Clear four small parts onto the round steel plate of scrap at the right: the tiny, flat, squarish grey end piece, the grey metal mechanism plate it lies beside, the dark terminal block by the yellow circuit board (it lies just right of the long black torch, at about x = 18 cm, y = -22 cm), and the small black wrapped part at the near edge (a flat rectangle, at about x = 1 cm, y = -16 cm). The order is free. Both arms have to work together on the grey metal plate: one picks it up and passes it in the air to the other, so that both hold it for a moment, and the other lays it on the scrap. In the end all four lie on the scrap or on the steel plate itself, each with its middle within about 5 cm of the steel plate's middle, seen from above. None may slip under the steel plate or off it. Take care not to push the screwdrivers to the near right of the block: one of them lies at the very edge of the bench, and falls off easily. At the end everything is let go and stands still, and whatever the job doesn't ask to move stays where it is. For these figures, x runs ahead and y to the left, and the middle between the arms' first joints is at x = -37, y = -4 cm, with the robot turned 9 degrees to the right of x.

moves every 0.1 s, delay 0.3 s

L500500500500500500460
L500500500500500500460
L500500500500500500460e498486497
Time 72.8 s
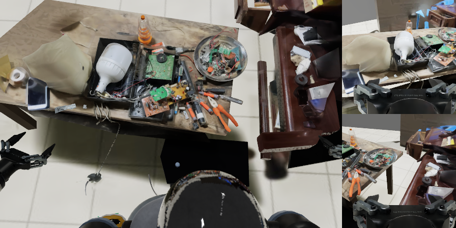C569 R628707317470555578593499536104e622680178 L402706316534557575593494463104e409683172

L500500500500500500460e498486497
L499502499499500501470
L500500500500500500482
L501499501500500500494
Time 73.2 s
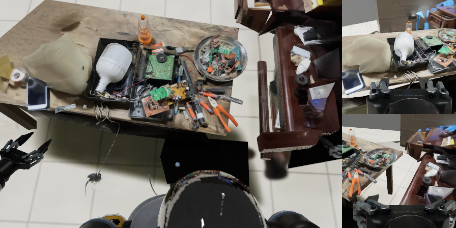C569 R628707317470555578593499536104e622680178 L402706316534557575593494463051e408682172

hold
hold
hold
hold
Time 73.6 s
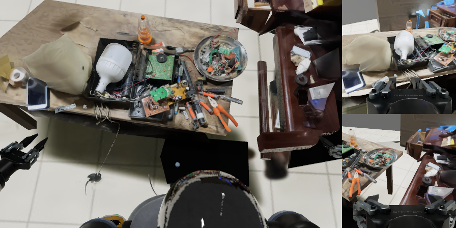C569 R628707317470555578593499536104e622680178 L402706316533557575593495463034e408681171

hold
L498501501e498499502
L494504505499502501500e490495507
L487510511498504502500e480490516
L481516516496506504500e471485525
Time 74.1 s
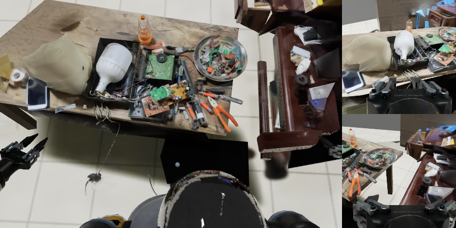C569 R628707317470555578593499536104e622680178 L402706316534557575593495462034e406679173

L476522520494508505500e465481534
L474526525493510506500e461479543
L473531529491511507500e461478552
L475536532490512508500e463477560
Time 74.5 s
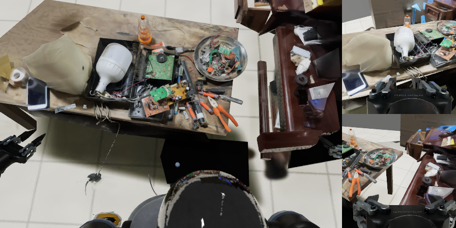C569 R628707317470555578593499536104e622680178 L397711323537562569588498453034e396674182

L477539535490513509500e467479567
L480542535489513509500e473481572
L483543535489514509500e480484576
L487544533489515510500e488489577
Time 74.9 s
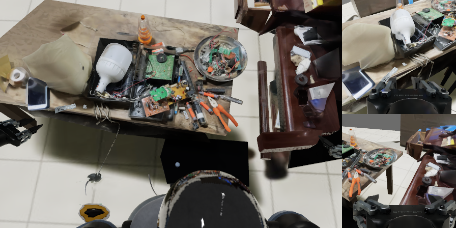C569 R628707317470555578593499536104e622680178 L389725336541575552577501437034e381666206

L490543531489514510500e495493575
L495540529490513509500e501497570
L497536525491512509500e506499563
L498530520492511508500e509501554
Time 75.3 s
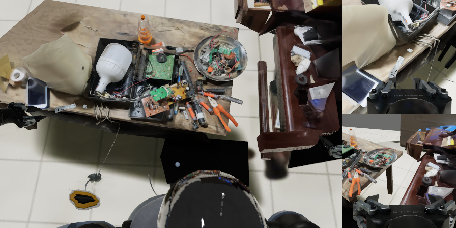C569 R628707317470555578593499536104e622680178 L386743351540587530561500420034e375661236

L500524516493509506500e510502544
L498519511495506505500e509503532
L497511506497503503500e506502518
L496505501e502501506
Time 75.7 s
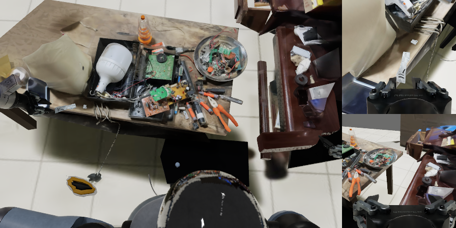C569 R628707317470555578593499536104e622680178 L388756359534593513546496411034e376661258

L496502499
L497501499
L498500499
L498500499
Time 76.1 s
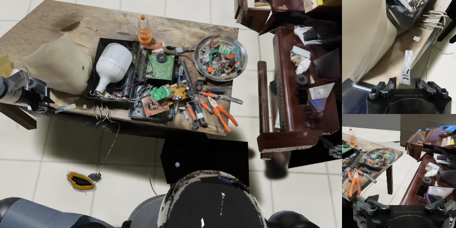C569 R628707317470555578593499536104e622680178 L388759361532594510543495410034e378661265

L498500499
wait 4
L500502500
L501504500
L502505500
L503505500
L503505499
L504505499
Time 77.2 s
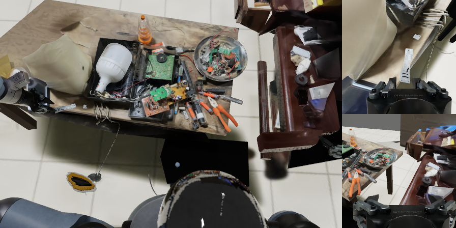C569 R628707317470555578593499536104e622680178 L387760361532594510544495410034e378661265

L504506499
L504505499
L503504499
L503503500
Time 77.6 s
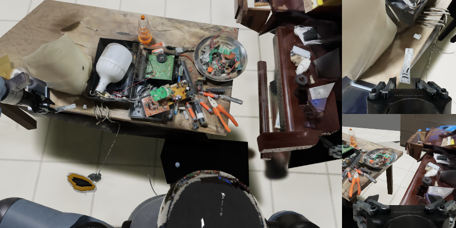C569 R628707317470555578593499536104e622680178 L388761360532594510544495410034e378662265

L503504500
L502504500
L501504499
L501503500
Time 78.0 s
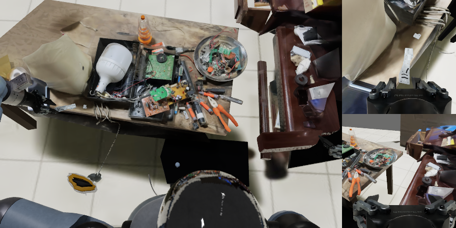C569 R628707317470555578593499536104e622680178 L388762360532594510544495410034e378662265

L501503500
L501503500
L501503500e501495503
L501503500e501495503
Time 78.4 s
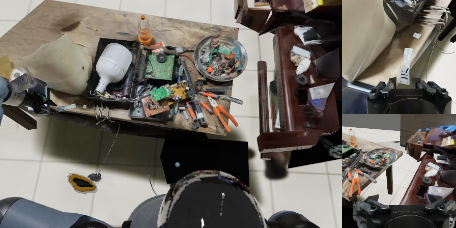C569 R628707317470555578593499536104e622680178 L389763360532594510544495410034e378662265

L499503500
L500500500
hold
hold
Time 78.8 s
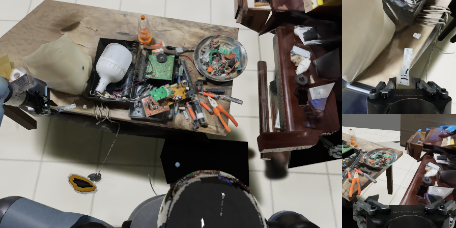C569 R628707317470555578593499536104e622680178 L389764360532594510544495410033e378661266

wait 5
L500500500500500500495
L500500500500500500495
L500500500500500500490
L500500500500500500490
L500500500500500500490
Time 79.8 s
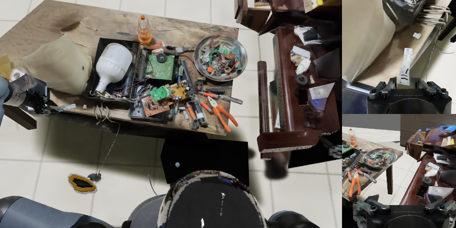C569 R628707317470555578593499536104e622680178 L389764360532594510544495410030e378661266

L500500500500500500490
L500500500500500500495
L500500500500500500495
L500477497500500500495
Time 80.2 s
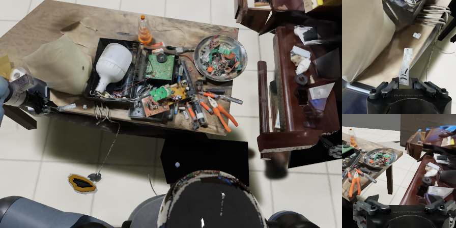C569 R628707317470555578593499536104e622680178 L389764360532594510544495410023e378661266

L500453493500500500505
L514444493502507498500
L529448490503515497500
L522471494502511499500
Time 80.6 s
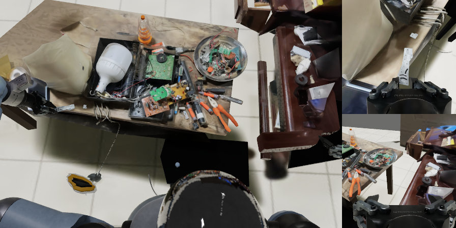C569 R628707317470555578593499536104e622680178 L388756358531595508544493410023e377659263

L508490500502503500500
hold
hold
hold
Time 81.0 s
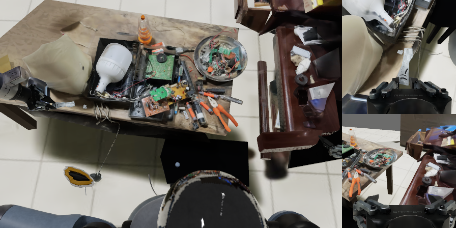C569 R628707317470555578593499536104e622680178 L396743354534594506532495405023e376657258

hold
L514497509500502499500e502499508
L552490526502505498500e507496525
L602482541503510497500e515492544
L644476539503516496500e525489560
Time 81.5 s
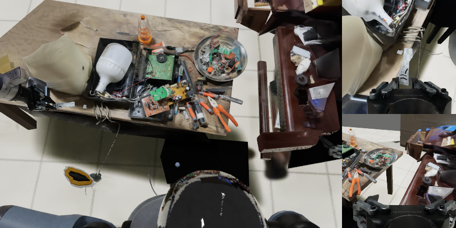C569 R628707317470555578593499536104e622680178 L397742355535594506531495405023e377656261

L666475522502519496500e534487566
L600486504500512498500e522492539
L594490489499512499500e525493536
L610490480498511499500e534492542
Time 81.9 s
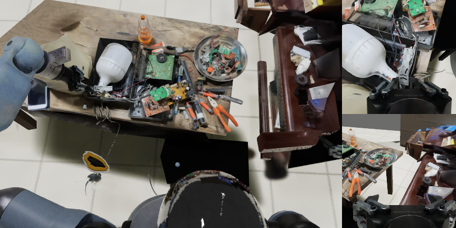C569 R628707317470555578593499536104e622680178 L449734371540592504515498401023e385653278

L620489465498516499500e539491544
L567495473499510500500e524495524
L525498488500504500500e510498509
L504499498
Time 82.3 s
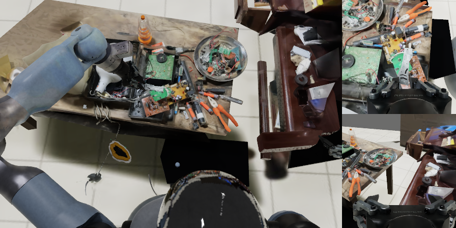C569 R628707317470555578593499536104e622680178 L491730364541591495498495400023e395650294

hold
hold
hold
hold
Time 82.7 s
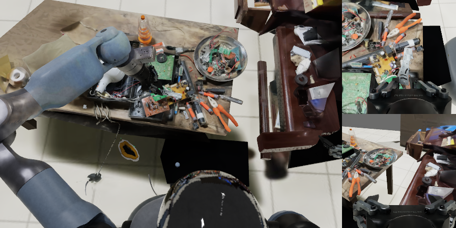C569 R628707317470555578593499536104e622680178 L497729361541591493494495400023e400649299

R499500502e502500501
R495499507500498500500e507499506
R488497514501495501500e514498512
R482495522501494502500e520498518
R477495528501492502500e525497525
R470494532501490502500e529495531
R465493535501489502500e531493537
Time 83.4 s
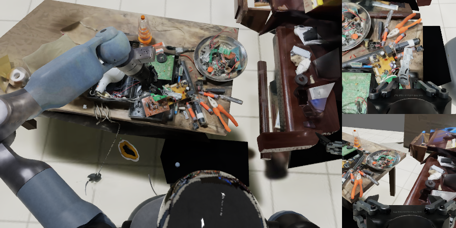C569 R624706322465554577591500541104e628679183 L497729361541591493494495400023e400649299

R459493537501488502500e533490543
R454493537500487501500e533487550
R448494536499485501500e531484557
R443495535499485500500e528481562
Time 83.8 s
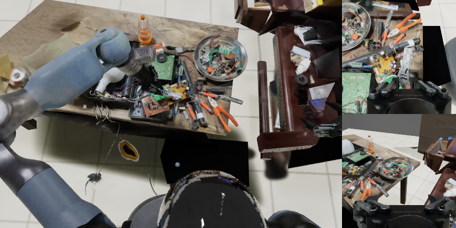C569 R609703336451551571583502556104e639676199 L497729361541591493494495400023e400649299

R440497533498485499500e523478566
R436498528497485499500e517475570
R435500525497486498500e510472571
R434503520496486496500e503469572
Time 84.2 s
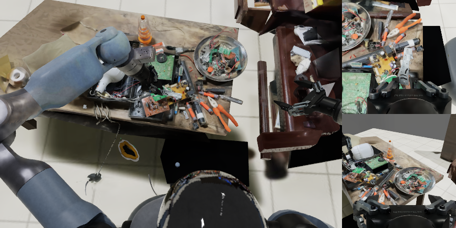C569 R585701351437553557569504573104e650668224 L497729361541591493494495400023e400649299

R434507515496486495500e496467573
R436509512496487494500e488464570
R440511508496488492500e481462567
R443513504497488492500e474463563
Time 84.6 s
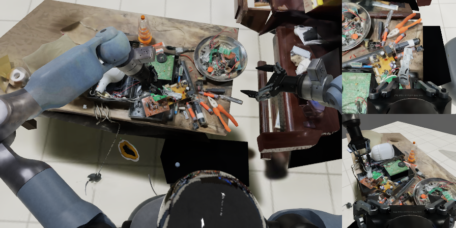C569 R557702359429558540552505585104e651655254 L497729361541591493494495400023e400649299

R447516501497489491500e469464557
R452518499497491490500e465466552
R457518497498492490500e462468546
R463519496499493490500e460470539
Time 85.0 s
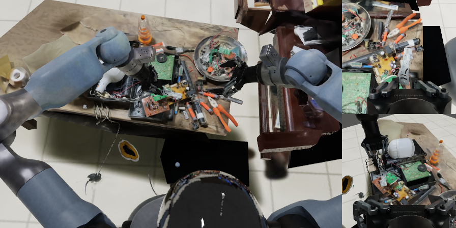C569 R532707361431568524537504593104e641640280 L497729361541591493494495400023e400649299

R468518497499493491500e460473533
R473517496499494491500e461477528
R479516498500496492500e465480522
R483514497501497493500e469483517
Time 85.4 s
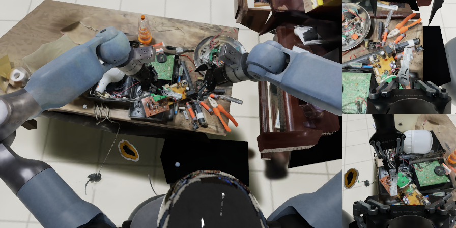C569 R515714359439578515527502596104e625628297 L497729361541591493494495400023e400649299

R488511498501497494500e475487512
R491507499500498496500e482491508
R496504501500499498500e489495505
R499501501e496498501
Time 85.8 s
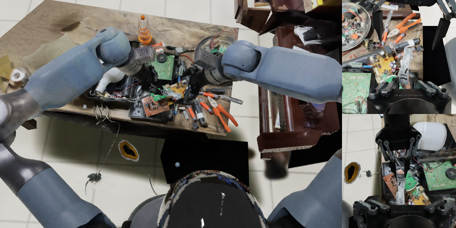C569 R507720357446583512521499598104e613621304 L497729361541591493494495400023e400649299

R500500501
hold
hold
hold
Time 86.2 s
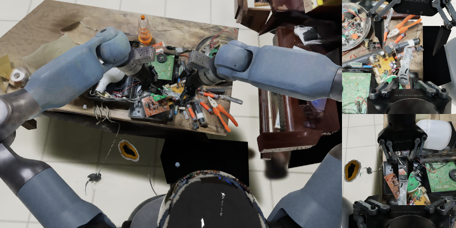C569 R505721357448584512520499598104e609619306 L497729361541591493494495400023e400649299

R499502501500500500460
R497504501500500500460
R496506500500500500460e487490502
R496506500500500500463e484487502
R500505502501500499474
R499504502500500499487
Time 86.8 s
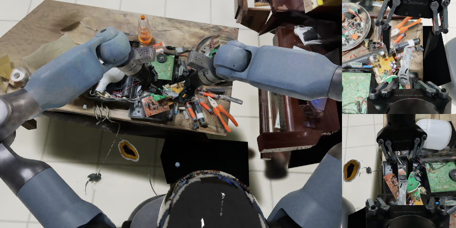C569 R504722357447584511520500598062e607619307 L497729361541591493494495400023e400649299

R498504501
R498505500e490493502
R498505499e489492501
R499504501
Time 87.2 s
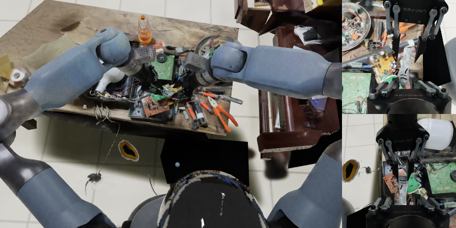C569 R503724358448585512520498598037e603616307 L497729361541591493494495400023e400649299

R498504501
R497505501
R497505500
R497504500e492497502
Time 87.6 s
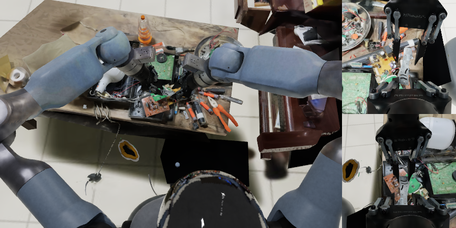C569 R502725358448585512520499598037e600614308 L497729361541591493494495400023e400649299

R498503500e492495501
R501502501
hold
hold
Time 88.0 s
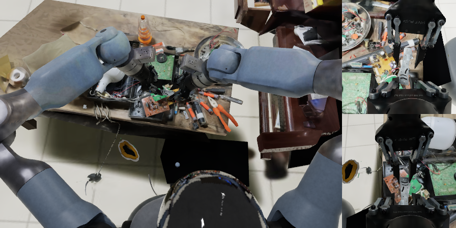C569 R501727358448585511520499598037e598614309 L497729361541591493494495400023e400649299

hold
R500500501500500500494
R500500500500500500494
R500500500500500500488
R500500499500500500488
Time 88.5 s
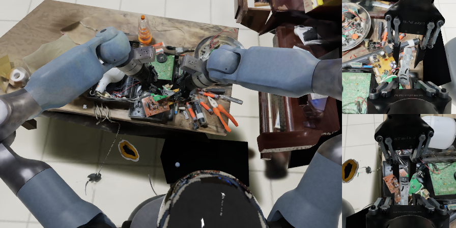C569 R501727358448585512520499598036e597614309 L497729361541591493494495400023e400649299

R500500499500500500488
R500500499500499500488
R500500499500499500488
R500500499500500500494
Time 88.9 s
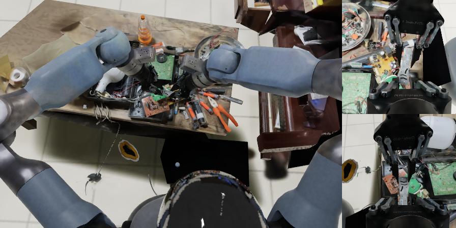C569 R501727358448585512520498598022e597614309 L497729360541591493494495400023e400649299

R500500499500500500494
R500500499500500500494
R500500499500500500504
hold
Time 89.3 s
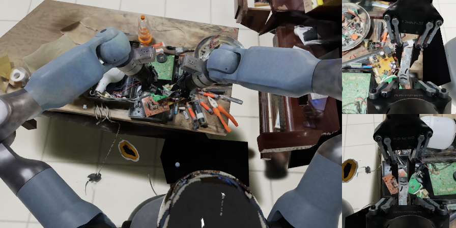C569 R501727358448585512520498598022e597614309 L497729360541591493494495400023e400649299

hold
L500500501500500500514
L500500501500500500511
L500500501500500500508
R500499502
R500499502
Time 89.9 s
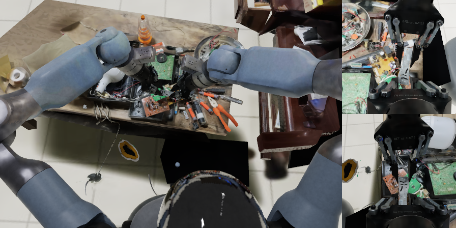C569 R501727357448585511519499598022e597614309 L497729361541591493494495400032e399648299

R500499502
hold
L492482500
L483464501
L475462499501499500494
L471470491501500500494e484479476
L470476485500500500493e483480473
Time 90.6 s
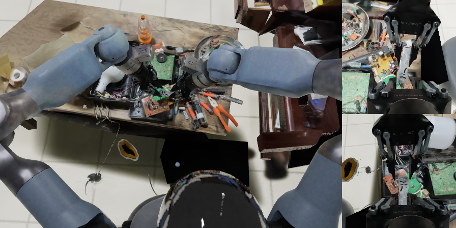C569 R501727358448585512520498598022e597614309 L494723360541591492494494400033e398646296

L469477485
L483486490
L496496497
L501501497
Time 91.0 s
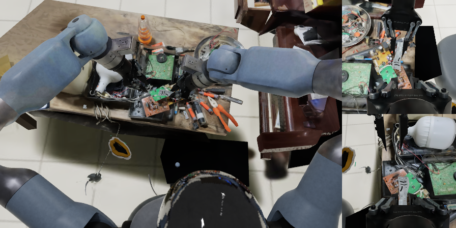C569 R501727358448585512520498598022e597614309 L482712355541591493495494400026e393640288

hold
hold
hold
R504502517500506503500e503506503
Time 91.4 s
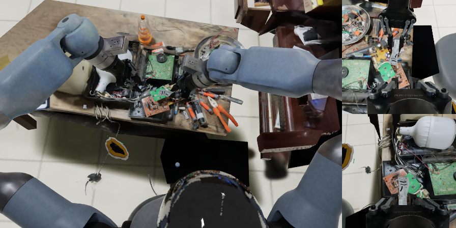C569 R501727358448585512520498598022e598614309 L481710355541591493495495400025e391639285

R520509560501521507500e511521508
R556523607502540510500e521538512
R601540628503553509500e527549511
R575530576502533503500e517531506
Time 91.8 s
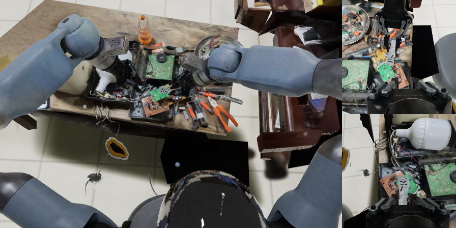C569 R503727368446582519532499595022e600618310 L481711354541591493494495400025e391639285

R590536559501532500500e515530504
R612541561501539501500e517535503
R610543543500532498500e517531500
R546519514500513499500e506513500
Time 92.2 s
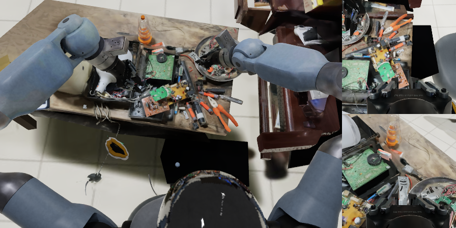C569 R533739406459576551579502561022e607632313 L481711354541591493494495400025e391639285

R506503503
hold
hold
hold
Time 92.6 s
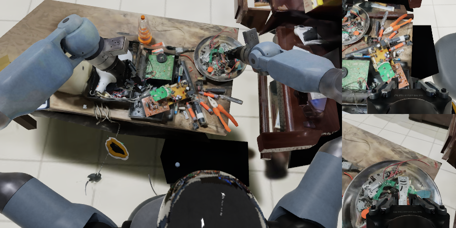C569 R560750418476576560593501536022e611639314 L481711354541591493494495400025e391639285

hold
R500503499
R500505499
R501506499
R501506500
R500506500
R500506500
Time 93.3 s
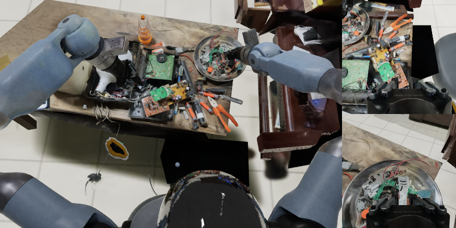C569 R560751418476576560593501536022e611640314 L481711354541591493494495400025e391639285

R501505500
R501505500
R500505500
R500504500
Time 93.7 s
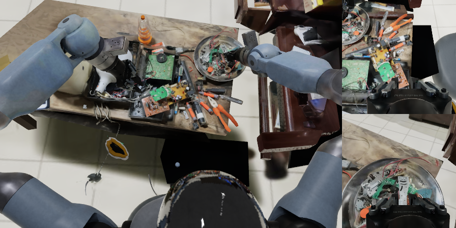C569 R560753418476576560593501536022e610641315 L481711354541591493494495400025e391639285

R501504500
R501504500
R500503499
hold
